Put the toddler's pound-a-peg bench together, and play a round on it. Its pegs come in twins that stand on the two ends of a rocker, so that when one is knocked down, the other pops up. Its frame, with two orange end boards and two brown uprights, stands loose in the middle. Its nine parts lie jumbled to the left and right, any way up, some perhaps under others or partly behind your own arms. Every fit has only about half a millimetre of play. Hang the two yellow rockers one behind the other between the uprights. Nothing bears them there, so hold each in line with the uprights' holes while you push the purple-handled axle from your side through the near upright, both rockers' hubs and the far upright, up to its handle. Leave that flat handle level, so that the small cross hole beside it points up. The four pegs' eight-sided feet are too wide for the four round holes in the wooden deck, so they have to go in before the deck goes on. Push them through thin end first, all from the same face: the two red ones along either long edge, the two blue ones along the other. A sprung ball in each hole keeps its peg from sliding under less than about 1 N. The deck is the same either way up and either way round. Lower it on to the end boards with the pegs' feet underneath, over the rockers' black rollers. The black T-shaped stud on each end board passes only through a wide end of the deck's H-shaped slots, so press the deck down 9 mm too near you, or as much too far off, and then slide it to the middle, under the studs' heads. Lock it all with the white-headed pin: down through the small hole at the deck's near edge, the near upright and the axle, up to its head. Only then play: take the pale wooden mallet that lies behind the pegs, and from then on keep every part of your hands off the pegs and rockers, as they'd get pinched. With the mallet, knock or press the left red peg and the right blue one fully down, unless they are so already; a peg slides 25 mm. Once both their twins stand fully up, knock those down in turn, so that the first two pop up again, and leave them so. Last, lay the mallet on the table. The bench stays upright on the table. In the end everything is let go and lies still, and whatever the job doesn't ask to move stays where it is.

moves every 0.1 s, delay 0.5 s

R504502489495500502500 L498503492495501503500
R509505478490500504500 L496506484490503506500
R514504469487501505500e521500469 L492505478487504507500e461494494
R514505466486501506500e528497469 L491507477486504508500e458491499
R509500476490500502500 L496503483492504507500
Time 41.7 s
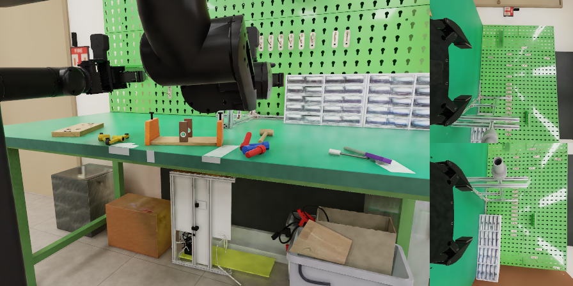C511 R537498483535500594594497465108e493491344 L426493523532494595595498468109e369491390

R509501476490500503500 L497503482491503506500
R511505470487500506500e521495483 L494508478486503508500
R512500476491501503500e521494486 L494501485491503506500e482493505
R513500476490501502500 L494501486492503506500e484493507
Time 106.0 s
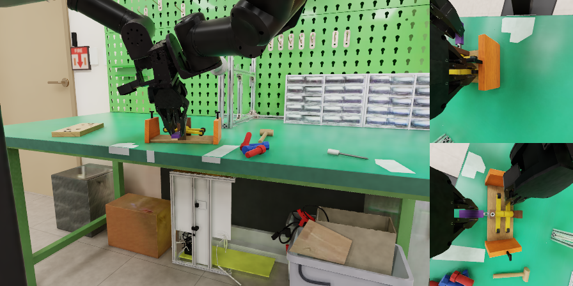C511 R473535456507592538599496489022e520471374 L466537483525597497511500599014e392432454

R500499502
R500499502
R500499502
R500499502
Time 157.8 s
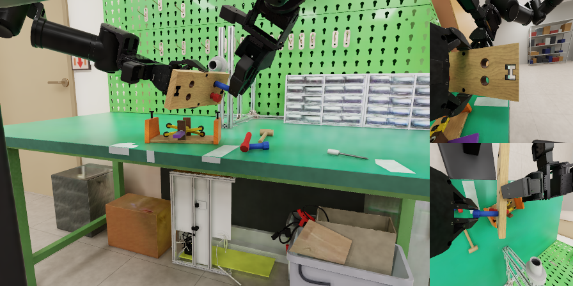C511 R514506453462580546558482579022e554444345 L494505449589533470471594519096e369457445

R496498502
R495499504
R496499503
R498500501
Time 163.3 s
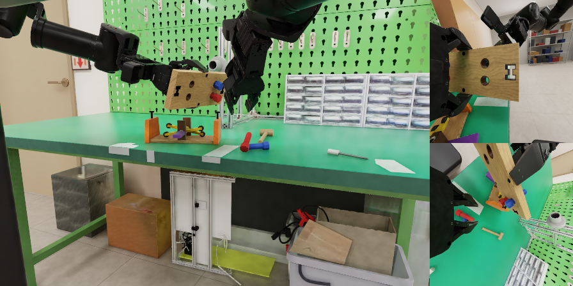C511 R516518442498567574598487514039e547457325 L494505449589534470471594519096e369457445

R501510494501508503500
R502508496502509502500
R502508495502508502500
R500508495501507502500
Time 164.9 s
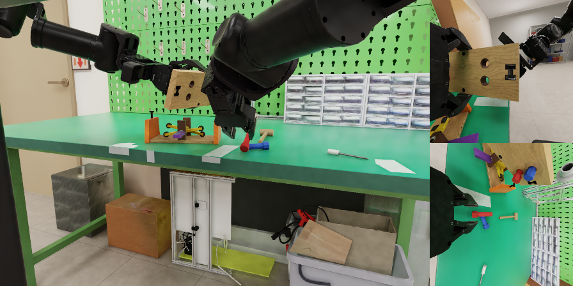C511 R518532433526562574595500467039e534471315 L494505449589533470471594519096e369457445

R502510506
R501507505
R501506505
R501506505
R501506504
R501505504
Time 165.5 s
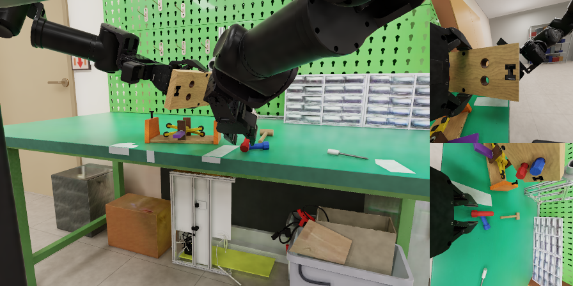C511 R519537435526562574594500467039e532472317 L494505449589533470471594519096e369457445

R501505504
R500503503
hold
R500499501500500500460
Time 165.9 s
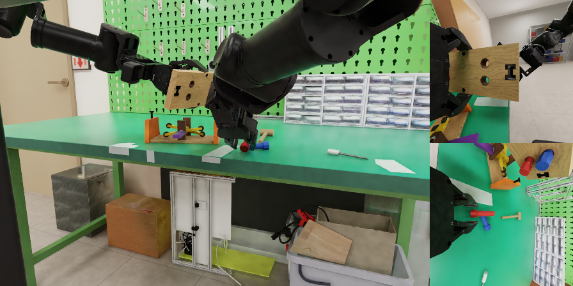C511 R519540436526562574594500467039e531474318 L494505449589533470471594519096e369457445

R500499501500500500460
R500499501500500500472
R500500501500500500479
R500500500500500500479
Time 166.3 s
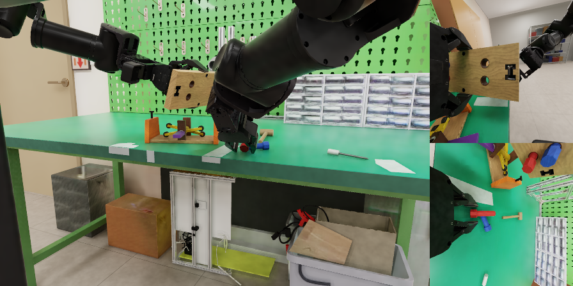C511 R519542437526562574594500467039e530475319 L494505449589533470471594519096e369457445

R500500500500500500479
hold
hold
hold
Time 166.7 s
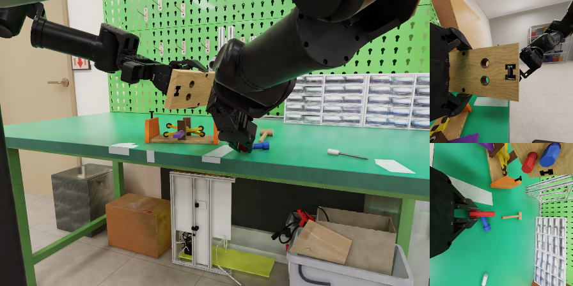C511 R520541437526562574594500467021e531474319 L494505449589533470471594519096e369457445

hold
R499486500500499499490
R499471499
R498470500502493495490
R495479498503488491490
R492489494502486490490
R491491494502485490490
R492491494502485490490
R492491494502485490490
R491491494502485490490
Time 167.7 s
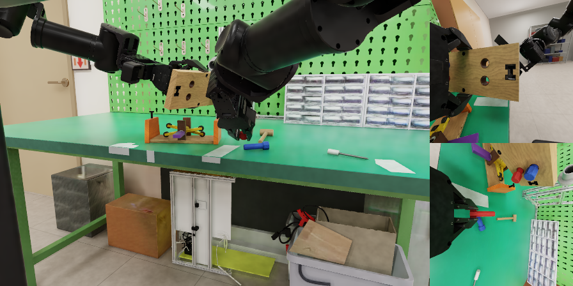C511 R518532437523559577597494476021e535470317 L494505449589533470471594519096e369457445

R491490494502485490490
R491490495503485490490
R492490495503485489490
R491491494502485490490
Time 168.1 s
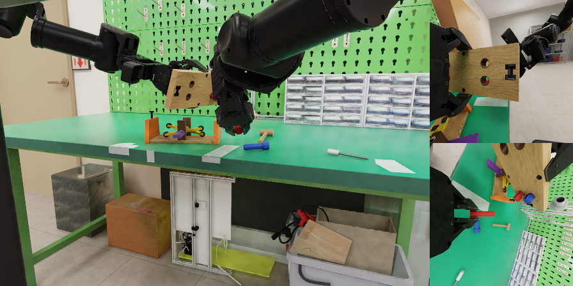C511 R514529434513554583598480497021e540464315 L494505449589533470471594519096e369457445

R491490495502485490490
R491490495503485490490
R491490495503485490490
R491490494502485490490
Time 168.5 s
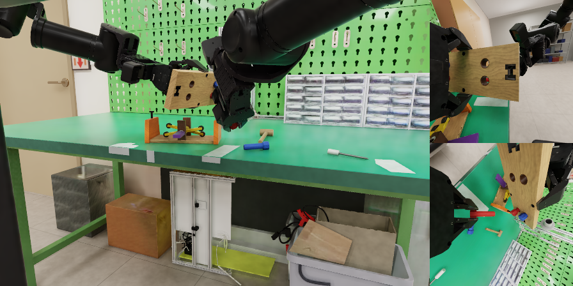C511 R510525432503550586592466517021e545458314 L494505449589533470471594519096e369457445

R491489495502485490490
R491490495503485490490
R492490495503486490490
R492493499501492494490
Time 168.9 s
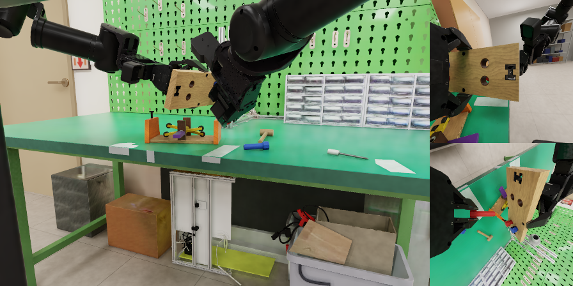C511 R506522430491548587580452535021e548452314 L494505449589533470471594519096e369457445

R492494503501497498490
R491495505
R492495504
R492495504500499500490
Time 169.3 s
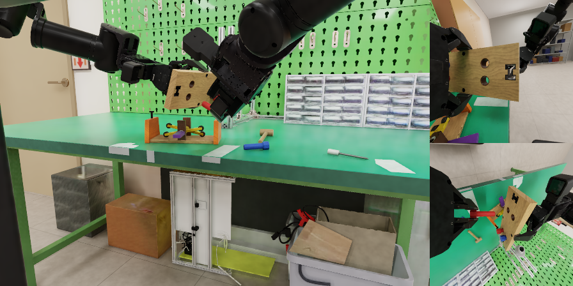C511 R503518428479548585563440549021e550447314 L494505449589533470471594519096e369457445

R493495504
R493495504501499500490
R495497503
R498499501
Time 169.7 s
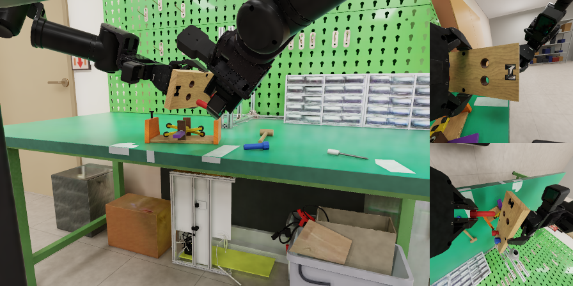C511 R500517429478548585561439550021e550447314 L494505449589533470471594519096e369457445

hold
hold
hold
R496497503500500499490
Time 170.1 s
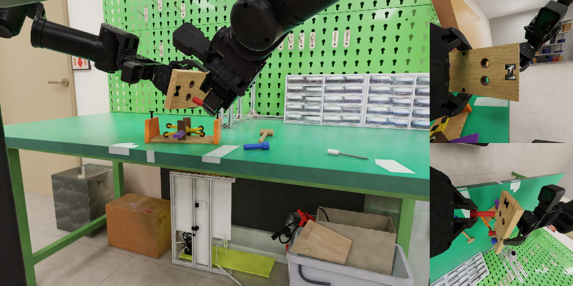C511 R498515430477547585560438551021e550448315 L494505449589533470471594519096e369457445

R493495506
R492495505
R494496504
R495497503
R495497503
R497497503
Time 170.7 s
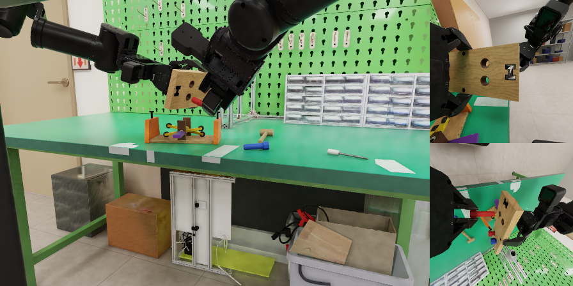C511 R497515431478548585560438551021e550449315 L494505449589533470471594519096e369457445

R497498502
R497499501
R497499500
R497498500
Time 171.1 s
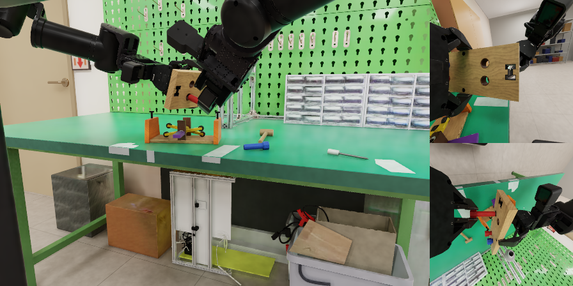C511 R495514432478548585560438551021e549451316 L494505449589533470471594519096e369457445

R497497500
R498496501
R496497503
R495498504
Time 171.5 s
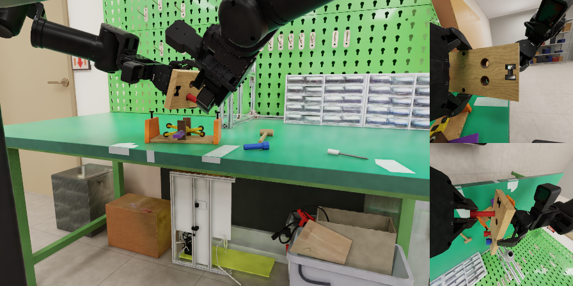C511 R494514432478548585560438551021e549452317 L494505449589533470471594519096e369457445

R496498503
R498498501
hold
hold
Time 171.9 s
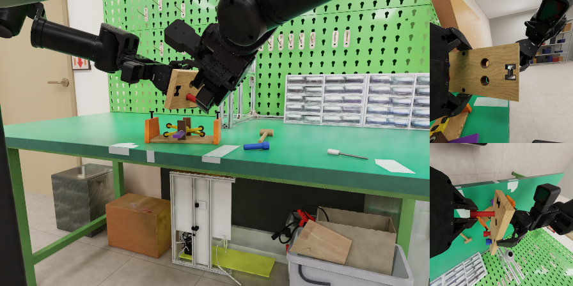C511 R494514433478548585560438551021e549452317 L494505449589533470471594519096e369457445

hold
hold
R496497503
R492496505500500499490
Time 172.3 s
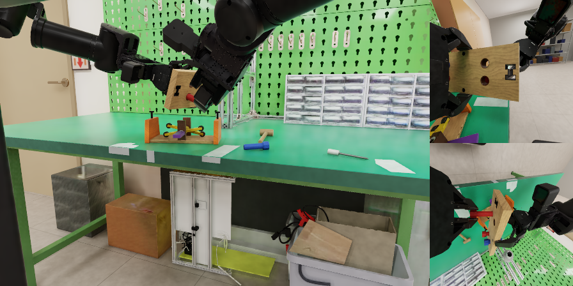C511 R493513433478548585560438551021e548453318 L494505449589533470471594519096e369457445

R490495506
R489494506
R491495505
R494497503
R494497503
R493496504
R492496505
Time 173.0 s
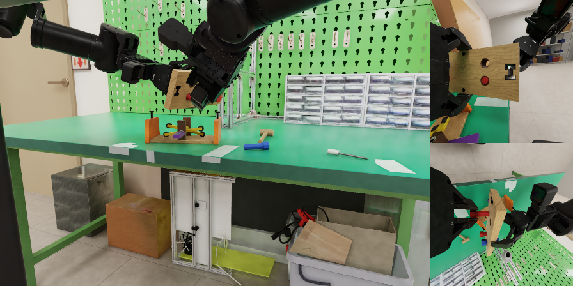C511 R490512435479549585559437551021e547455319 L494505449589533470471594519096e369457445

R493496504
R495497503
R497498501
R499499501
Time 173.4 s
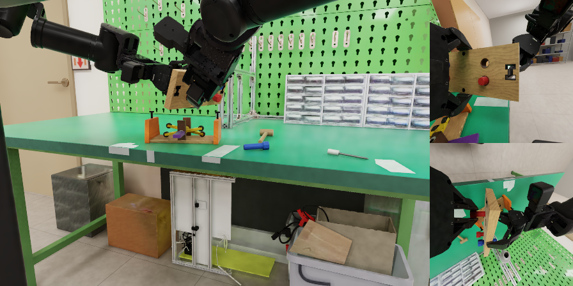C511 R488511436479548585559437551021e546457320 L494505449589533470471594519096e369457445

R499499500
hold
R499499500500500500514
R499499500500500500511
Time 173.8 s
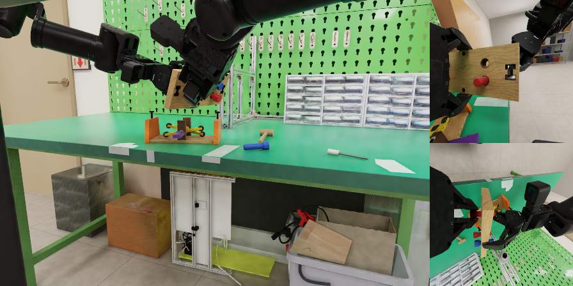C511 R487510437478548585559437551021e546459322 L494505449589533470471594519096e369457445

R499499501500500501508
R501502500
R502502500
R502502499
R501502499
R501501500
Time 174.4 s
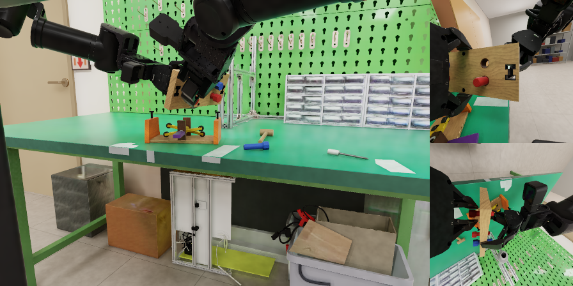C511 R486509437478548585559438551031e546459322 L494505449589534470471594519096e369457445

hold
R510499488499499499509
R519497477498498499509
R518497479499499499506
R521505493493495497500
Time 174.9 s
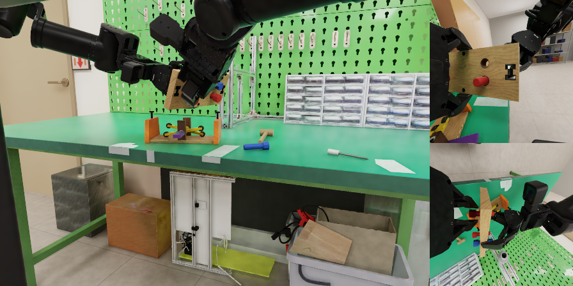C511 R486510437478548585560438551031e546458321 L494505449589534470471594519096e369457445

R525513502487490497500
R535510512488489495500
R535510514488489495500
R533510515488489495500
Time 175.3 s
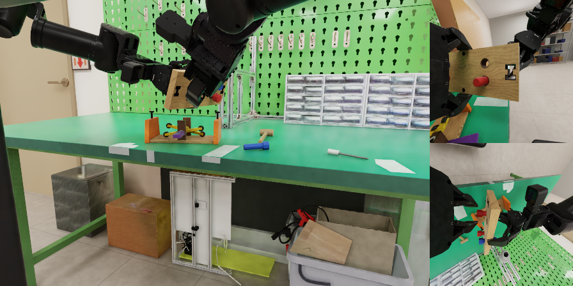C511 R492509432477549584559438552039e549451319 L494505449589534470471594519096e369457445

R532510515488488495500
R531510515487488495500
R531511515487489495500
R530510516488489496500
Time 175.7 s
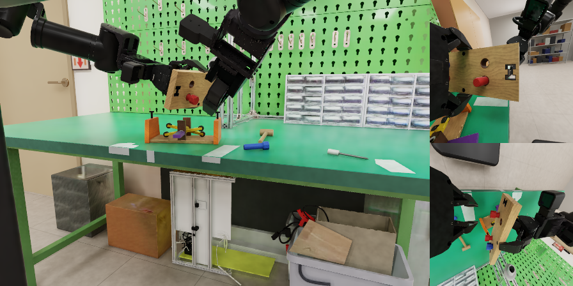C511 R501516432467567567546450573039e552446321 L494505449589534470471594519096e369457445

R530511515487489496500
R530511516487489496500
R527510515489489496500
R517505512493493497500
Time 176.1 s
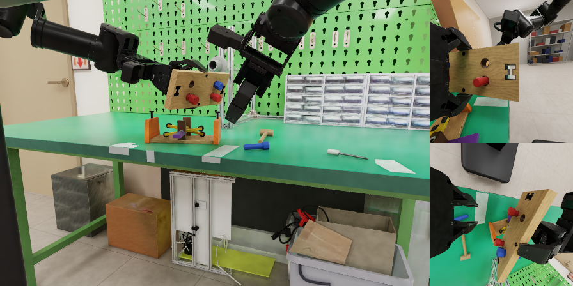C511 R514522436461581544528464589039e553448330 L494505449589534470471594519096e369457445

R514504510494495498500
R514506507493494498500
R514506507494495498500
R510504507495495498500
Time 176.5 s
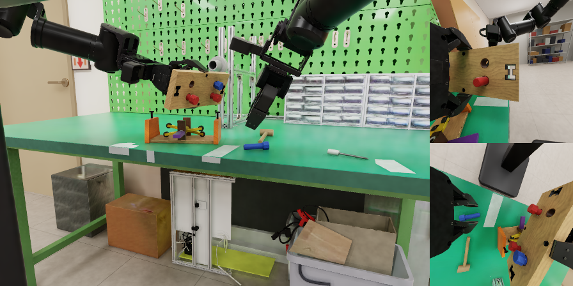C511 R525527439460589521510482598039e551452343 L494505449589534470471594519096e369457445

R507503505497497498500
R505502505498497499500
R506503502497497499500
R506503503497497499500
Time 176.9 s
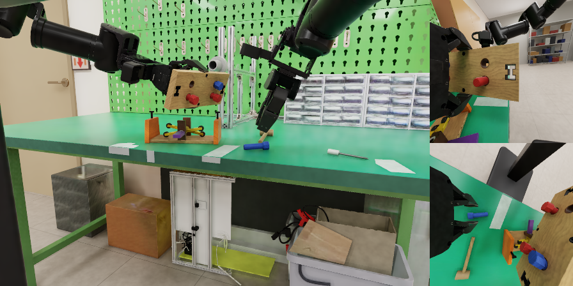C511 R531530442461592509503491600039e548453353 L494505449589534470471594519096e369457445

R506502503497497499500
R506502503497497499500
R504501503498498499500
R501501502
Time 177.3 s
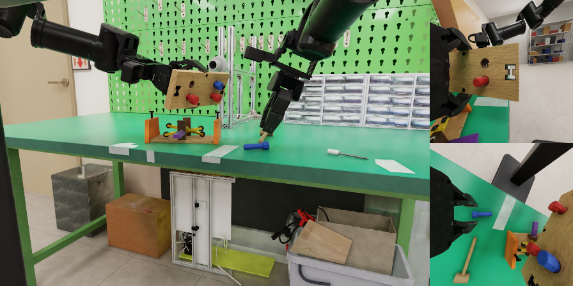C511 R534531443463593503498496600039e546453359 L494505449589534470471594519096e369457445

hold
hold
hold
R498508500
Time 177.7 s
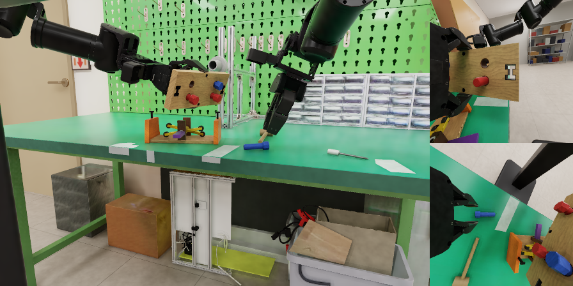C511 R536532444463593498495500600039e544453364 L494505449589534470471594519096e369457445

R497515500
R496516499
R497513499
R497510499
R497509499
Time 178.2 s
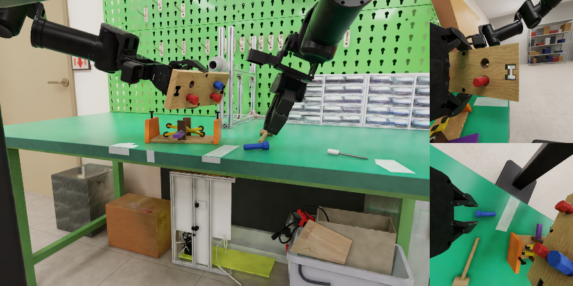C511 R536533444464593498494500600039e543453365 L494505449589533470471594519096e369457445

R498509499
R498509499
R498508499
R498508499500499501500
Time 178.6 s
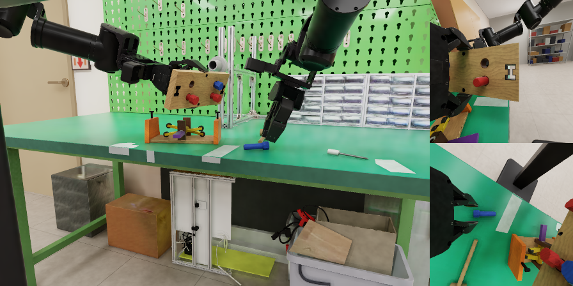C511 R535538444464593498494500600039e542455367 L494505449589533470471594519096e369457445

R499505499
hold
R499500501500500500461
R499500501500500500461
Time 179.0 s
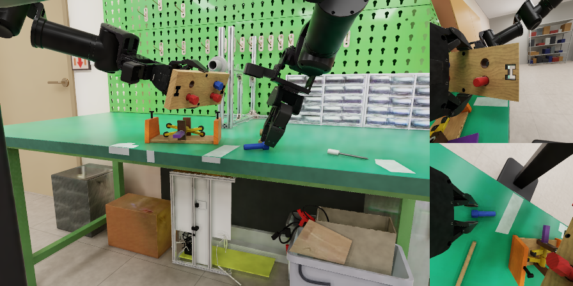C511 R535541444464593498494500600039e540456368 L494505449589533470471594519096e369457445

R500500501500500500472
R501500500500501500479
R500500500500500500479
R500500500500500500479
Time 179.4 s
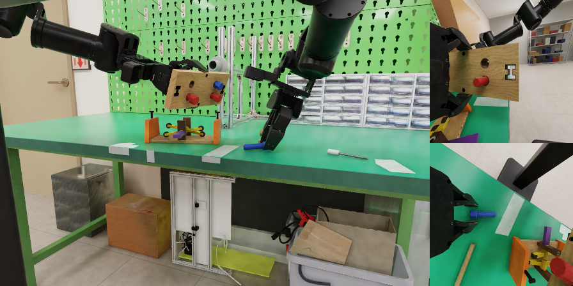C511 R534543444463593498494500600028e539456369 L494505449589533470471594519096e369457445

hold
hold
hold
hold
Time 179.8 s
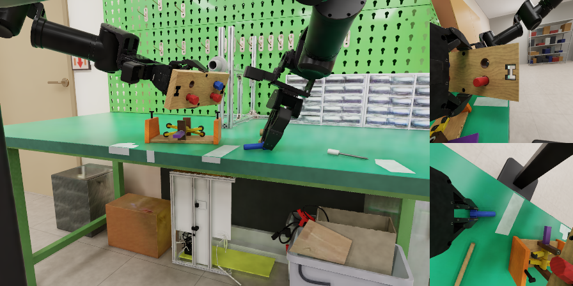C511 R534542444463593498494500600021e540456368 L494505449589533470471594519096e369457445

R498484499
R497469498500502501490
R489466493501507506490
R480471486501512509490
R475477479500514510490
R473478478500515511490
R472478478500515511490
R473478478500515511490
